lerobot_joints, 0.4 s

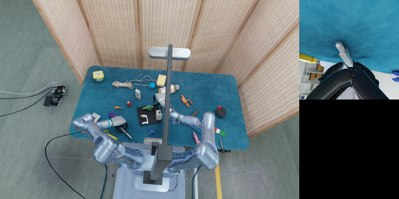R joints 60 -107 38 -79 -10 46 289, 460 22 94, -18 68 -71, 96 27 1, 22, tips -29 100 108, -51 117 133, -52 87 95, -55 85 65, -70 83 53. L joints -39 -91 32 -49 103 76 -36, 242 242 14, -59 -48 -65, 66 -75 -5, 21, tips 20 101 113, 44 114 136, 38 76 82, 48 74 63, 62 70 51. Camera -155 32 1297, 47 2 -88, 8 -100 2
{"right_j1.pos": 60.3, "right_j2.pos": -106.7, "right_j3.pos": 38.4, "right_j4.pos": -79.3, "right_j5.pos": -10.2, "right_j6.pos": 46.2, "right_j7.pos": 289.3, "right_grip.pos": 23, "right_thumb_x.pos": -29.3, "right_thumb_y.pos": 99.7, "right_thumb_z.pos": 108.1, "right_index_x.pos": -50.9, "right_index_y.pos": 117.0, "right_index_z.pos": 132.7, "right_middle_x.pos": -52.5, "right_middle_y.pos": 86.9, "right_middle_z.pos": 95.0, "right_ring_x.pos": -55.1, "right_ring_y.pos": 84.7, "right_ring_z.pos": 64.8, "right_little_x.pos": -70.4, "right_little_y.pos": 82.8, "right_little_z.pos": 53.1, "left_j1.pos": -38.6, "left_j2.pos": -90.9, "left_j3.pos": 32.0, "left_j4.pos": -49.0, "left_j5.pos": 103.2, "left_j6.pos": 75.9, "left_j7.pos": -36.4, "left_grip.pos": 22, "left_thumb_x.pos": 19.9, "left_thumb_y.pos": 100.8, "left_thumb_z.pos": 112.9, "left_index_x.pos": 43.8, "left_index_y.pos": 114.2, "left_index_z.pos": 136.4, "left_middle_x.pos": 38.2, "left_middle_y.pos": 76.0, "left_middle_z.pos": 82.3, "left_ring_x.pos": 48.3, "left_ring_y.pos": 74.5, "left_ring_z.pos": 63.3, "left_little_x.pos": 62.3, "left_little_y.pos": 70.0, "left_little_z.pos": 51.1}

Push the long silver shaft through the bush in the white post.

{"right_j1.pos": 60.3, "right_j2.pos": -106.7, "right_j3.pos": 38.4, "right_j4.pos": -79.3, "right_j5.pos": -10.2, "right_j6.pos": 46.2, "right_j7.pos": 289.3, "right_grip.pos": 29, "right_thumb_x.pos": -29.0, "right_thumb_y.pos": 99.8, "right_thumb_z.pos": 107.6, "right_index_x.pos": -50.8, "right_index_y.pos": 116.4, "right_index_z.pos": 132.4, "right_middle_x.pos": -52.5, "right_middle_y.pos": 86.9, "right_middle_z.pos": 95.0, "right_ring_x.pos": -55.1, "right_ring_y.pos": 84.7, "right_ring_z.pos": 64.8, "right_little_x.pos": -70.4, "right_little_y.pos": 82.8, "right_little_z.pos": 53.1, "left_j1.pos": -37.9, "left_j2.pos": -91.9, "left_j3.pos": 31.8, "left_j4.pos": -49.4, "left_j5.pos": 102.8, "left_j6.pos": 75.3, "left_j7.pos": -34.9, "left_grip.pos": 27, "left_thumb_x.pos": 19.7, "left_thumb_y.pos": 101.0, "left_thumb_z.pos": 112.5, "left_index_x.pos": 43.8, "left_index_y.pos": 113.8, "left_index_z.pos": 136.3, "left_middle_x.pos": 38.2, "left_middle_y.pos": 76.0, "left_middle_z.pos": 82.3, "left_ring_x.pos": 48.3, "left_ring_y.pos": 74.5, "left_ring_z.pos": 63.3, "left_little_x.pos": 62.3, "left_little_y.pos": 70.0, "left_little_z.pos": 51.1}
